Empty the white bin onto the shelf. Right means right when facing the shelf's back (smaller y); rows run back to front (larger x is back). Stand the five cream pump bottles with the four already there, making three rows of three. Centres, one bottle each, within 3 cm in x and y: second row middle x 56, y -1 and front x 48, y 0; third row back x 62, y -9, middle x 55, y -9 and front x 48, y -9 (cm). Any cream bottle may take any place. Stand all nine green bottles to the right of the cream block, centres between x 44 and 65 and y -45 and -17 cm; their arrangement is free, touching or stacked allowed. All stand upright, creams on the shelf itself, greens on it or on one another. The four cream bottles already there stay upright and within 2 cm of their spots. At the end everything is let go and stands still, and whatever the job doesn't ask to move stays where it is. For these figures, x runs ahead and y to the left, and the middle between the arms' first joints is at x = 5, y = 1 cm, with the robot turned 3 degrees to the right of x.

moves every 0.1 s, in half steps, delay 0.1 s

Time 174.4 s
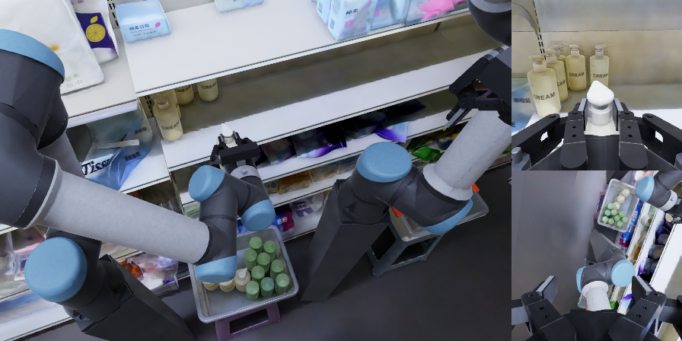C559 R567586309499599510443491582085 L480693396472526592596500529028

hold
L498500512500496500490
L490502545500488500490
L474502593498478500490
L454504639496470499490
L428504670496464499490
L404504685498462500490
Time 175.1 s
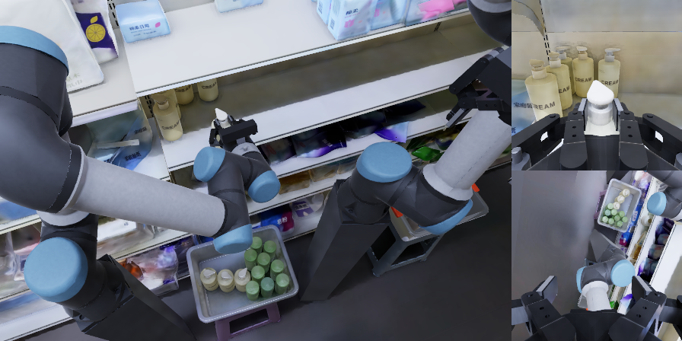C559 R567586309499599510443491582085 L472693418457528586589500545028

L382502683498462500490
L374502665500464500490
L385502630500470502490
L421502583500482502490
L465500536500492500490
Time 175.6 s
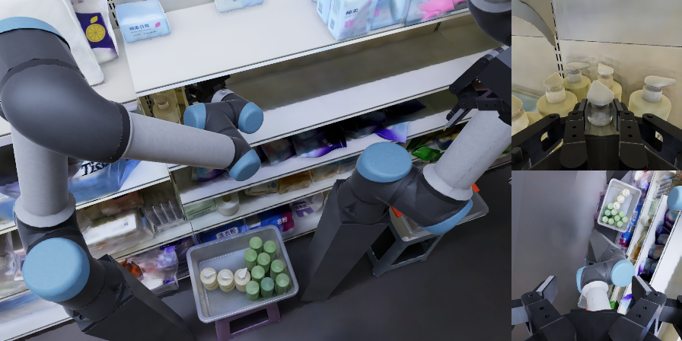C559 R567586309499599510443491582085 L446694452436528571575501566028

L493500509
hold
L504502502
L504502502
hold
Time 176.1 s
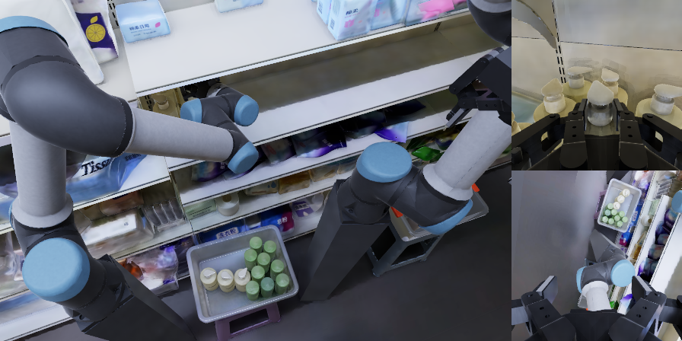C559 R567586309499599510443491582085 L445694453436528571574501567028

hold
hold
L502510500
L500522500
L500524500
L500518500
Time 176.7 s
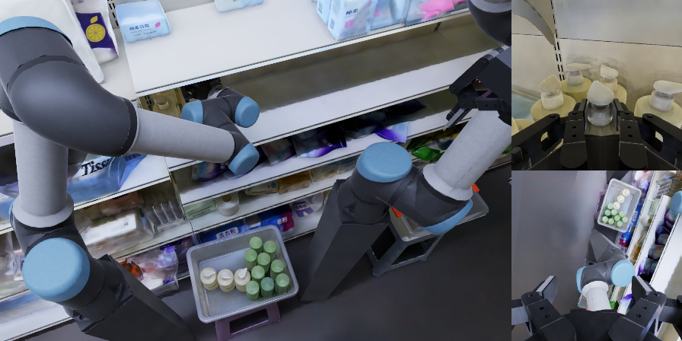C559 R567586309499599510443491582085 L446697453436528571574500567028

L498510500
L498508500
L498506498500500502540
L498504498500500502540
L498504498500500502540
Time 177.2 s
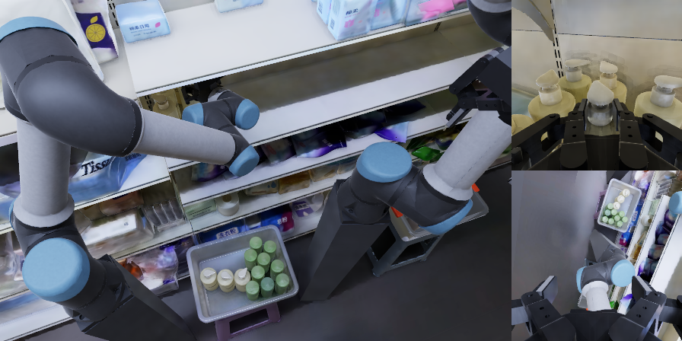C559 R567586309499599510443491582085 L446698453436528571574501567037

L498506500498500500533
L498504498498500500520
L498502498498500500508
L503498492
L510494487
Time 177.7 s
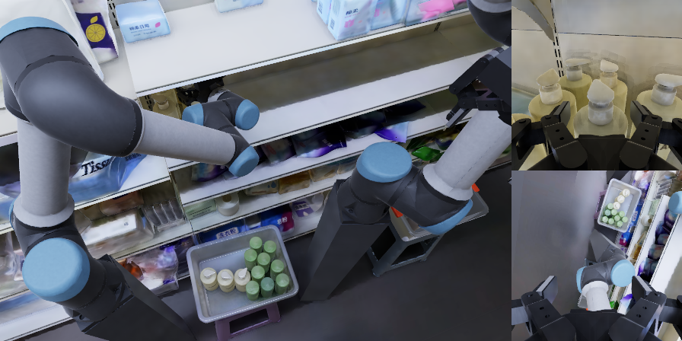C559 R567586309499599510443491582085 L446698453436528571574501567070

L516494482
L516494482
L516496484
L514496486
L516496488
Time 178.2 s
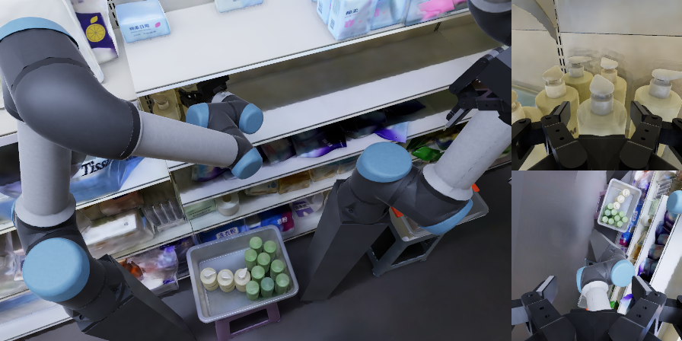C559 R567586309499599510443491582085 L449698449435528571574502567070

L514494488
L513494490
L509494493
L511488491
L512480487
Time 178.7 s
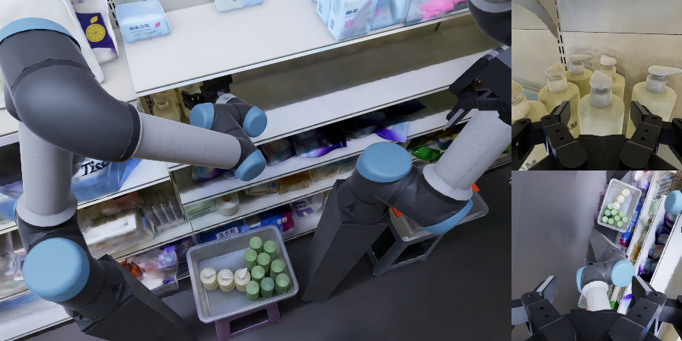C559 R567586309499599510443491582085 L451698447435528571574502567070

L516472486
L516472486
L511480491
L505490495
L502496500
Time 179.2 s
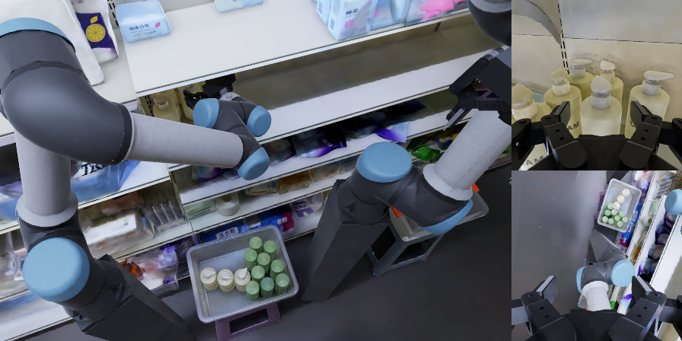C559 R567586309499599510443491582085 L453694444435528571574502567070

L502496500
L502496500
L500496500
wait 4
L509508491
L530530468497498496500
L559558433493496493500
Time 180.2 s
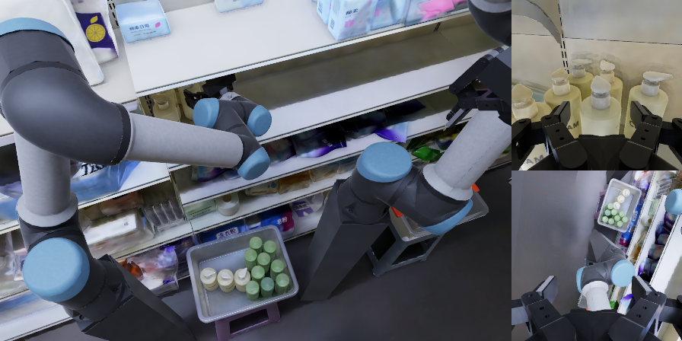C559 R567586309499599510443491582085 L455695443436529571574501567070

L582582397489492491500
L592594363489488493500
L587592336490482497500
L574582318496480501500
L556564316501478504500
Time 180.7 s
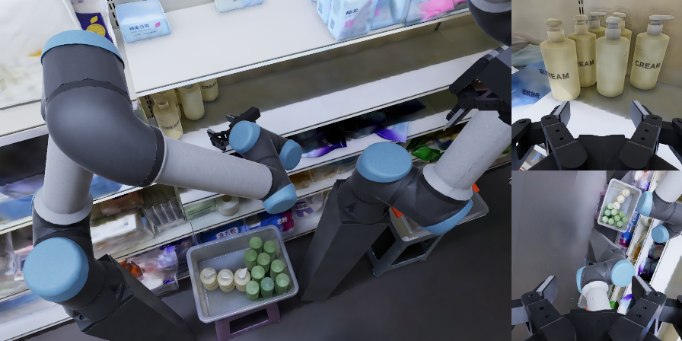C559 R567586309499599510443491582085 L473713411430537561566503575070

L541548324507478507500
L526530344511480509500
L516518377513484510500
L506508422509490507500
L502504466505496505500
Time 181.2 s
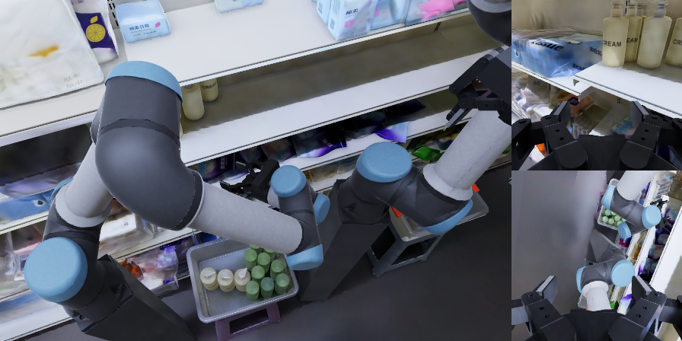C559 R567586309499599510443491582085 L479720379420529552555500584070

L499502492
hold
hold
hold
hold
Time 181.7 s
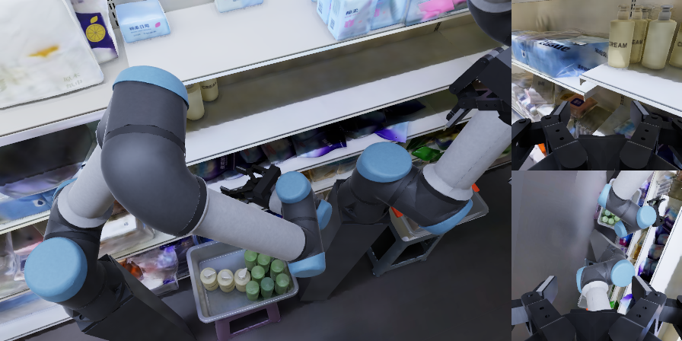C559 R567586309499599510443491582085 L479720378420528552555500584070

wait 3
L507512493
L521542474500506500500
L541586447500514500500
L555632418500522500500
L556672390500528500500
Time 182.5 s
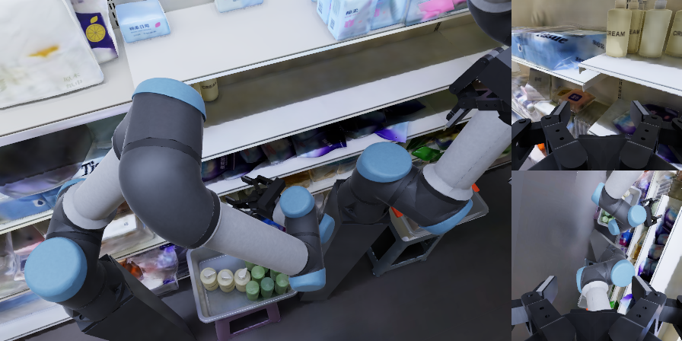C559 R567586309499599510443491582085 L486733370424528558561500579070

L545706369500534502500
L525730354500538502500
L493744352500542502500
L462750358500544500500
L429744376502544500500
